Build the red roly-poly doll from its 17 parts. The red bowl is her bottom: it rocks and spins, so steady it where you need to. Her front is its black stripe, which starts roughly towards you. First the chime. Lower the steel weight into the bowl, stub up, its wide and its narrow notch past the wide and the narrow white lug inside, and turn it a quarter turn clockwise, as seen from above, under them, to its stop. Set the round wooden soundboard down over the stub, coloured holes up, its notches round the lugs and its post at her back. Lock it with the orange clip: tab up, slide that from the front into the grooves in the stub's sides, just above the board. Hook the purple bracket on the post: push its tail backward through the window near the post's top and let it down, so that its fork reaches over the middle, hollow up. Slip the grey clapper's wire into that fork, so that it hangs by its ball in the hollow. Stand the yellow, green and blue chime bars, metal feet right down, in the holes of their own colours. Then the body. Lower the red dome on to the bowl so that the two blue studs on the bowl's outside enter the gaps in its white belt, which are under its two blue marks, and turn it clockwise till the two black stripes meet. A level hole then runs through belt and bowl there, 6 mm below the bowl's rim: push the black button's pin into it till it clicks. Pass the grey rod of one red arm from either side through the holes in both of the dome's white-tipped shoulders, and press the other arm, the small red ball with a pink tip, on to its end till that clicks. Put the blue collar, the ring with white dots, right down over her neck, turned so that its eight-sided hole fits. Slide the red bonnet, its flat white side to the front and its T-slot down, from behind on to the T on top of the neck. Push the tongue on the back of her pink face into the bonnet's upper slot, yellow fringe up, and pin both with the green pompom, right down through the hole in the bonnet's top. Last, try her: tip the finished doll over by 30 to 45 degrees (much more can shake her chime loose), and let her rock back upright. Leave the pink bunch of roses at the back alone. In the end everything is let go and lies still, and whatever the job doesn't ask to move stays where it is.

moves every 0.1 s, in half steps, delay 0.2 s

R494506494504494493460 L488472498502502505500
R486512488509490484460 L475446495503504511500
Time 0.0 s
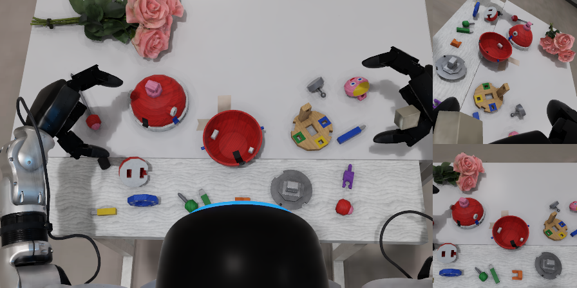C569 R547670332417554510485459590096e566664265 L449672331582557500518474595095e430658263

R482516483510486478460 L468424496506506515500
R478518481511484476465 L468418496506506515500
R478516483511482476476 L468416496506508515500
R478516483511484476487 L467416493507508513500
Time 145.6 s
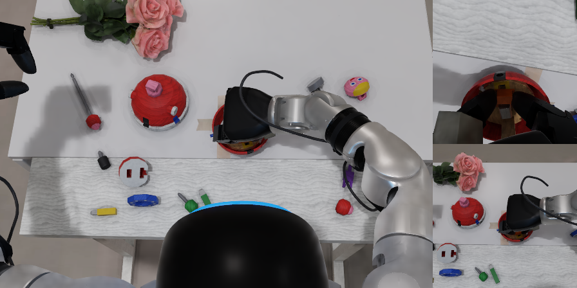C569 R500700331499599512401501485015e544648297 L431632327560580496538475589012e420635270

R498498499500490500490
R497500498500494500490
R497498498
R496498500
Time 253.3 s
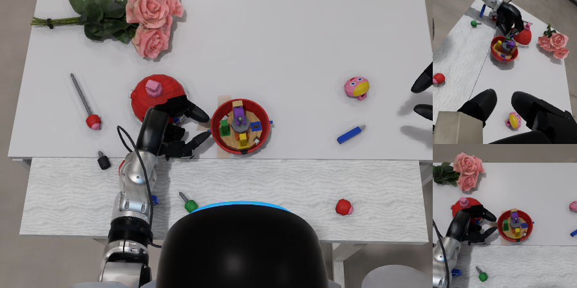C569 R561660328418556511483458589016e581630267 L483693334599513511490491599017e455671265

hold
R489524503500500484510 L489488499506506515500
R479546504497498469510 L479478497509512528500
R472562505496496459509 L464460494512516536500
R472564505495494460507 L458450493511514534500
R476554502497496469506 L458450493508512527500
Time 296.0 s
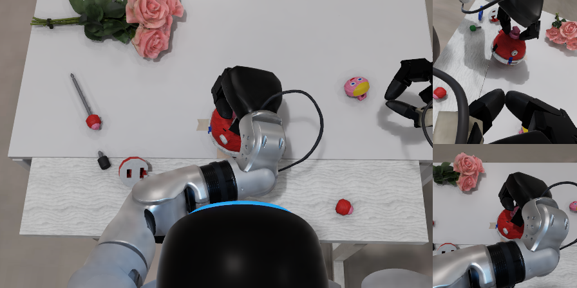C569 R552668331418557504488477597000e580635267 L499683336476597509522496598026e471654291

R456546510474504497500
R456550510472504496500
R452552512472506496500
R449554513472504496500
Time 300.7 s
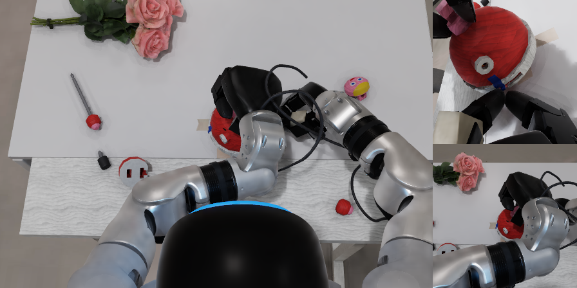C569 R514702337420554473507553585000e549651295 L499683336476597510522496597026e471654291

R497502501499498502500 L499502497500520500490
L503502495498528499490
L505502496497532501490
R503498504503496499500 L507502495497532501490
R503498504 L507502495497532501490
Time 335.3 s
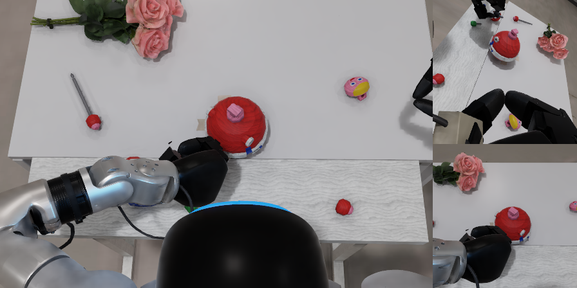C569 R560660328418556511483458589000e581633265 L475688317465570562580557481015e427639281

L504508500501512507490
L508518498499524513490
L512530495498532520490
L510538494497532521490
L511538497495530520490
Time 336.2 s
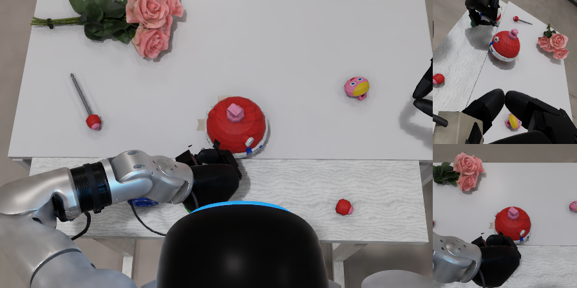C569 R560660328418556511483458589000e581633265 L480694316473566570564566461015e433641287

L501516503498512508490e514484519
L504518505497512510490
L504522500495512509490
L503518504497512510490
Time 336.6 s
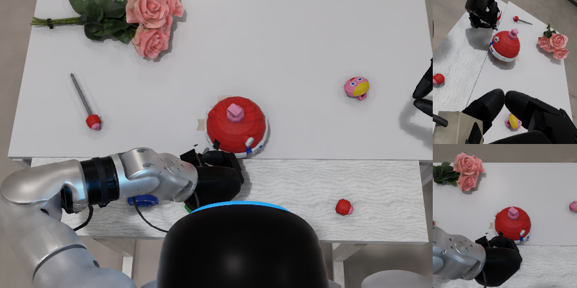C569 R560660328418556511483458589000e581633265 L481696317476564573557570457015e435640289

L498512503498508508490
L496508503e507492508
L496504500e503490506
L498504499
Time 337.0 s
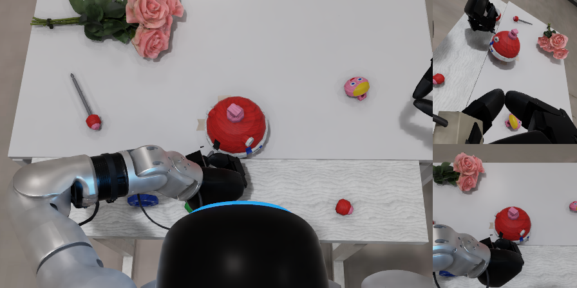C569 R560660328418556511483458589000e581633265 L482698318478565573552571452015e438640291

L497504496
hold
hold
hold
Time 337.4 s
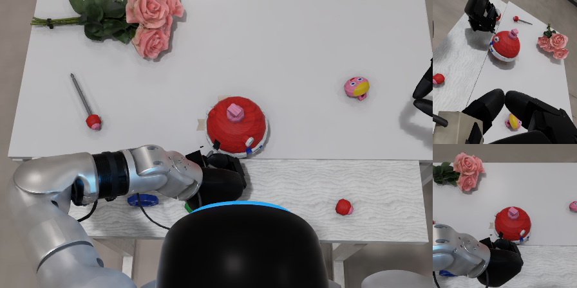C569 R560660328418556511483458589000e581633265 L481699318478565573551572452015e438639292

R471506507496492495536
R442512513491484491536
R425520515488478489531
R421526513484478487521
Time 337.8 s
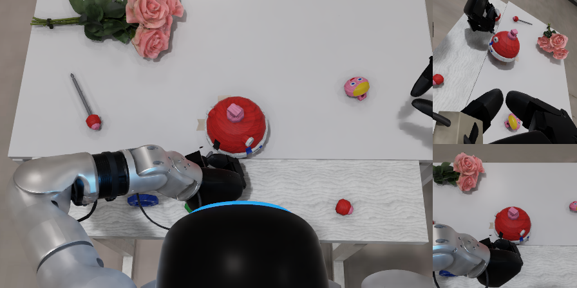C569 R558660329418557510481458589008e581633266 L481699318478565573551571452015e438639292

R421526513484478487514
R424524513487480486510
R422524512489480487508
R421524513489480487507
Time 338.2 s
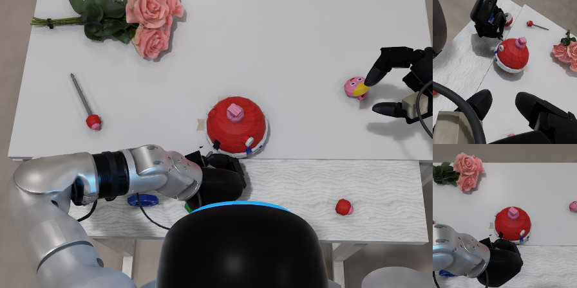C569 R545663332422562495468466588026e579635271 L481699318478565573551571452015e438639292

R421522513491482488506
R423524514491482488506
R421522513491482488505
R423522514492482489505
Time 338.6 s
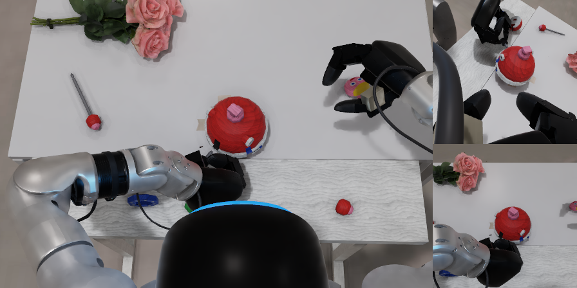C569 R531666334426566483456474586029e575638279 L481699318478565573551571452015e438639292

R428522515491484488505
R425522515491484488505
R426520514493484487505
R434520511493484487505
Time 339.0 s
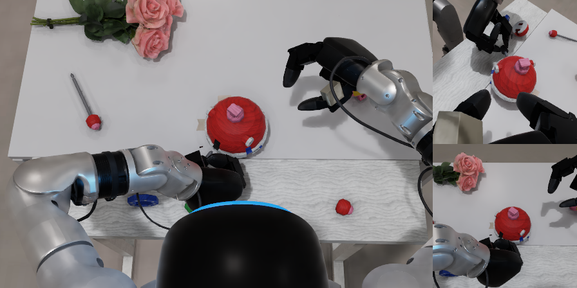C569 R517670336432568471446481582029e568641287 L481699318477565573551571452015e438639292

R447518509493484487505
R455516507494484490505
R462512506496486491505
R468506505498488492505
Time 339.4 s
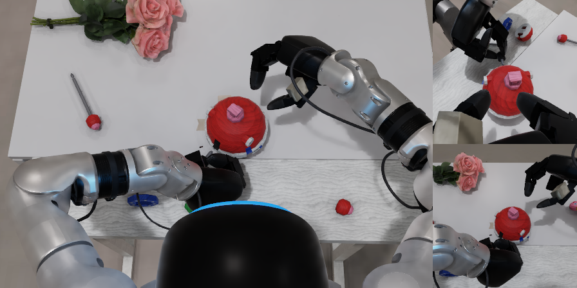C569 R507673338439569462438489578029e559643294 L481699318477565573551571452015e438639292

R477502503499490493505
R481502501499488493505
R481504496499486493505
R478504495498482492505
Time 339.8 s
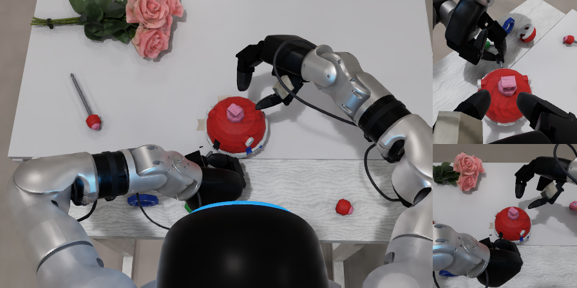C569 R502675339443570456434493575029e553643297 L481699318477565573551571452015e438639292

R480504495498482492505
R480504495496482491505
R486502497498488492505
R491500500501492494505
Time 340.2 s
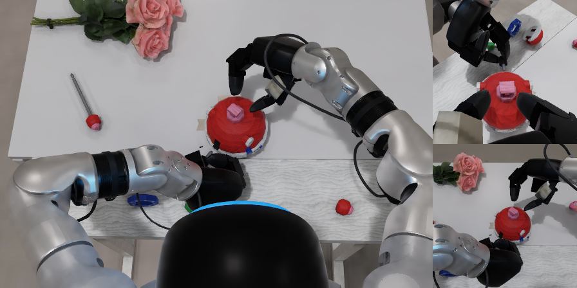C569 R500677338449570450428498570029e549643298 L481699318477565573551571452015e438639292

R494496499503494495505
R492494498504494497505
R492494498504494497505
R490494497504494497505
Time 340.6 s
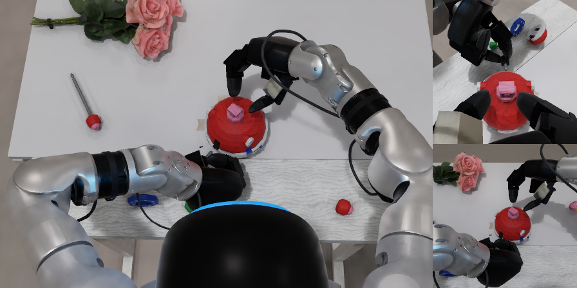C569 R499678338451570448427500568029e546643299 L481699318477565573551571452015e438639292

R494496499504496497505
R494498499501498498505
R497500501500498500505
R500500500500500500505
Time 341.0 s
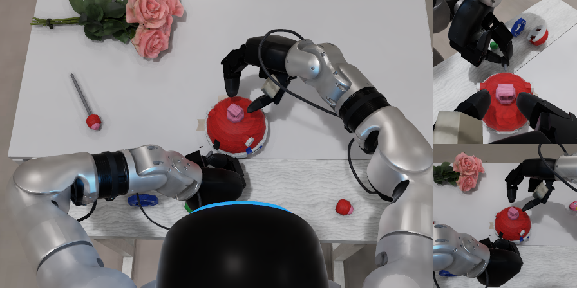C569 R499677338453571448426500567029e546643299 L481699318477565573551571452015e438639292

R500500500500500500505
R500498500500500500505
R497500501500500500505
R500500500500500500505
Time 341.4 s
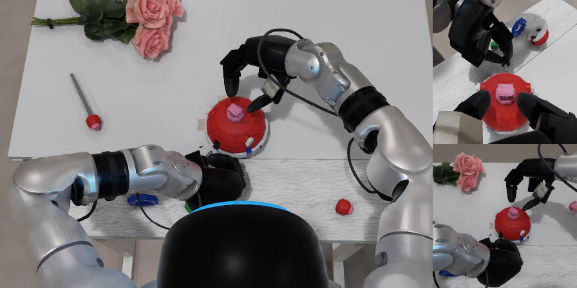C569 R498677338454571447425500566029e546643299 L481699318477565573551571452015e438639292

R502500501500500500505
R502500501500500500505
R497506496500500500505
R492512493500500500505
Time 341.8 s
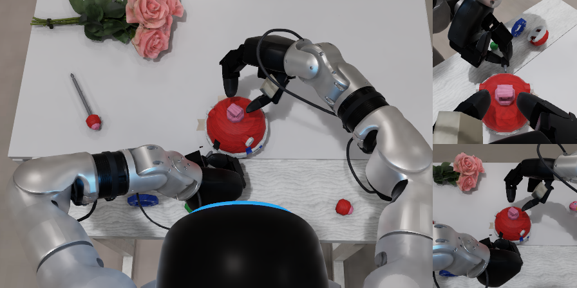C569 R498677338454571447425500566029e546643299 L481699318477565573551571452015e438639292

R490516490500500500505
R490518490500500500505
R491516488497500501505
R491516491497500501505
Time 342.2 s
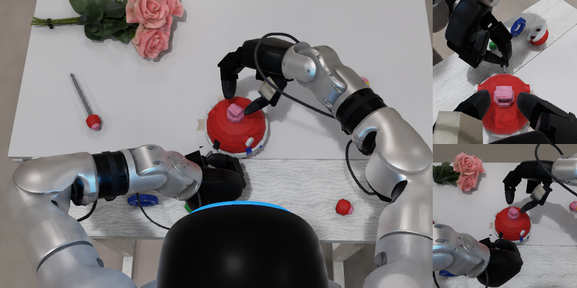C569 R497678337454572448425500566029e546643299 L481699318477565573551571452015e438639292

R491516491497500501505
R495512493500500500505
R498508495500502500505
R498504495500500500505
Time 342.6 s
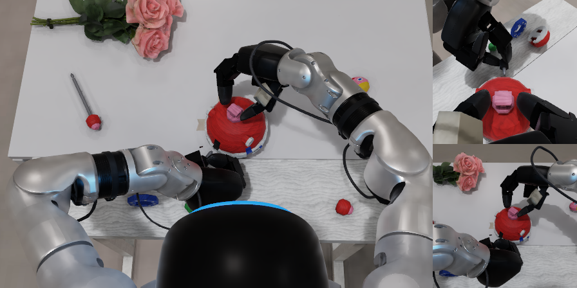C569 R496680336453571448425500566029e545644299 L481699318477565573551571452015e438639292

R499504497498500499505
R501506498498500499505
R501506498498500499505
R501502498500500500505
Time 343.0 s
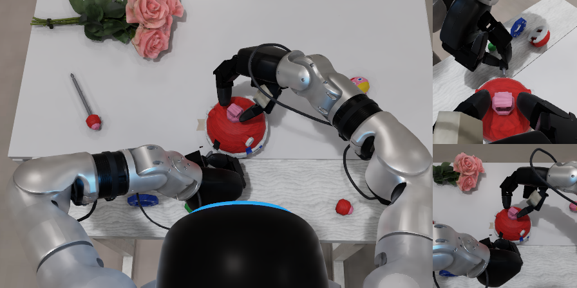C569 R495681336453571448425500567029e546645298 L481699318477565573551571452015e438639292

R501502498500500500505
R498502499500500500505
R498500499500500500505
R500500500500500500505
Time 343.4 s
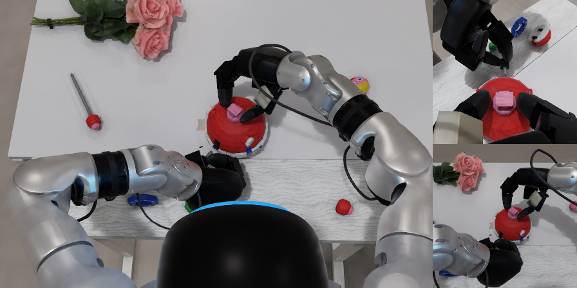C569 R496681335454571448425500566029e546645298 L481699318477565573551571452015e438639292

R502500501500500500505
R500500500500500500468
R500500500500500500468
R500500500500500500479
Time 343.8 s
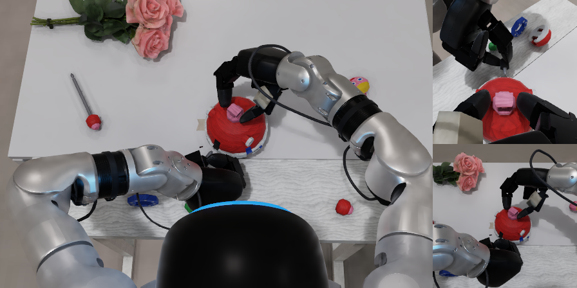C569 R496681335454571448425500567026e546645298 L481699318477565573551571452015e438639292

R500500500500500500485
R500500500500500500485
R500500500500500500485
hold
L500500500500504500490
L501500498
L501502498500506500490
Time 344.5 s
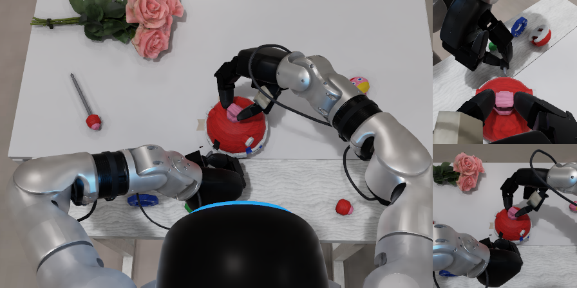C569 R496681335454571448425500566019e546645298 L481699318478565573551571452015e438639292

L503500499e506484510
L503500502e509480512
L503504499
L502508497
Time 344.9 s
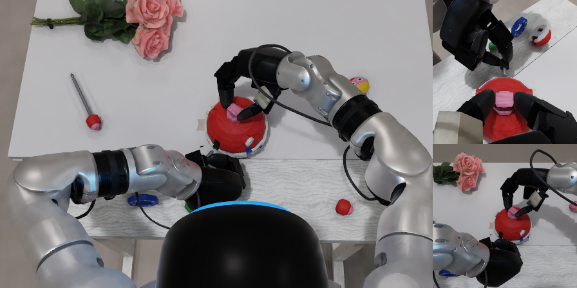C569 R496681335454571448425500566019e546645298 L482698318480564574549572451015e438638292

L503504502
L504502505
L504502505
L507500504e512486511
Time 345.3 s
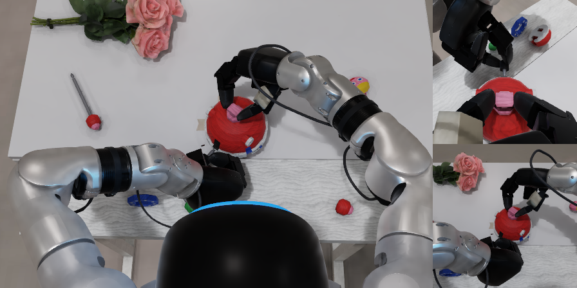C569 R496681335454571448425500566019e546645298 L482699319480564574549572451015e440636294

L507500504e514484512
L505502503
L505500503
L504500505
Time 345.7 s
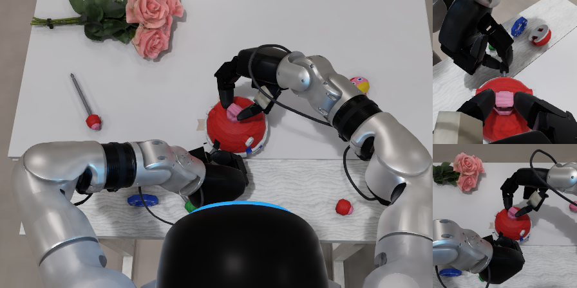C569 R496681335454571448425500567018e546645298 L483699319480565574548572450015e441635295

L506498506
L506498506
L504498505
L503498504e508492507
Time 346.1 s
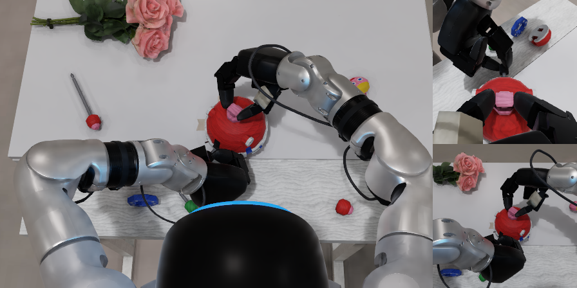C569 R496681335454571448425500567018e546645298 L483699320480565573549572450015e442634296

L503498504e506492506
hold
hold
hold
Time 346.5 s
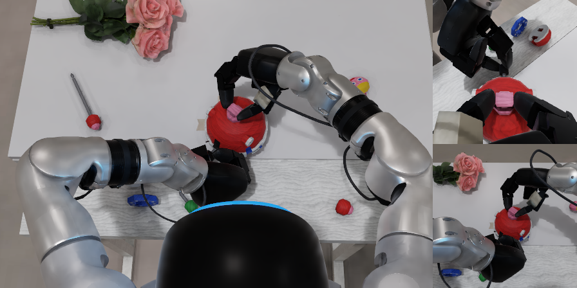C569 R496681335454571448425500567018e546645298 L484699320480565573549572450015e443634296

hold
hold
hold
hold
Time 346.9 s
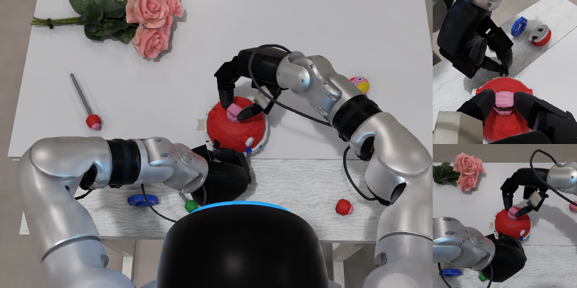C569 R496681335454571448425500567018e546645298 L484699320480565573549571450015e443634296

L500500500500500500518
L498500499500500500518
L496500495500500500514
L491504491499502502509
L488504484498502503507
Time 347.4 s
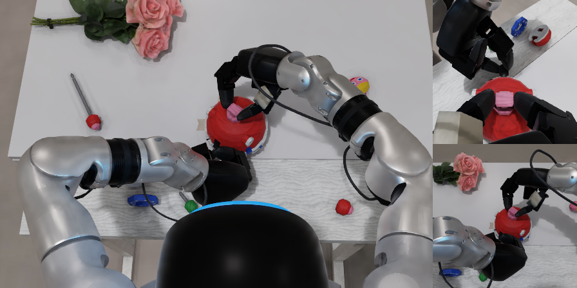C569 R496681335454571448425500567018e546645298 L484698321480565573550571451019e443633296

L486506481498502503506
L486506483498502503505
L486506483499502502505
L486506483
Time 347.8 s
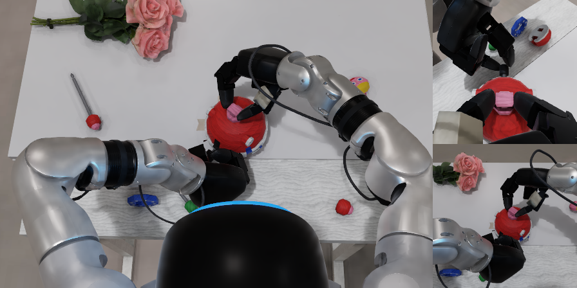C569 R496681335454571448425500567018e546645298 L483698319480565573550571451023e442633296

L487506486497500501475e499490502
L492508489496502503475e504490505
L492510489496500503484
L492510489
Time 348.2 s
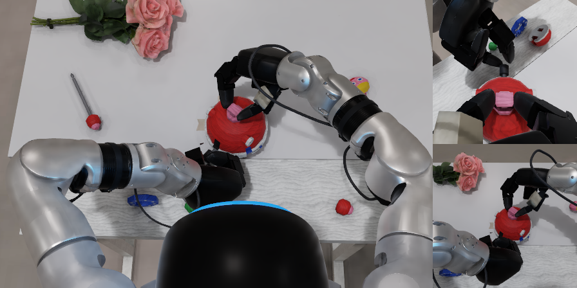C569 R496681335454571448425500567018e546645298 L482698319480564575550572452011e441632295

L493508492
L493508492
L495506493
L497504494
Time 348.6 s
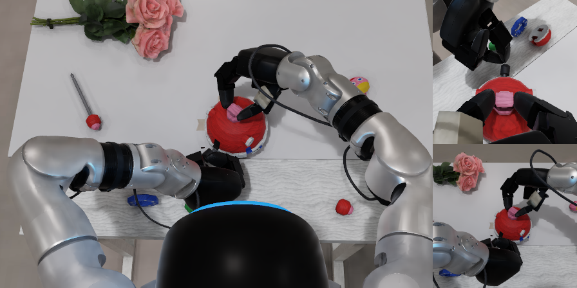C569 R496681335454571448425500567018e546645298 L481698318480564574550572451000e442631296

L497502496
hold
hold
hold
